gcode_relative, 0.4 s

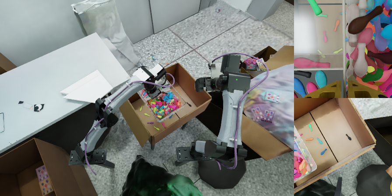R 272 -347 325, 48 2 -88, 2 -100 -1, 93. L 322 -87 162, 13 -21 -97, -86 -52 0, 2. Camera -127 -48 988, 46 0 -89, -3 -100 -2

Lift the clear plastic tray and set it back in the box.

T2 G91 G1 X0.8 Y-0.5 Z0.3 A0.1 B0.0 C0.2 S0.0
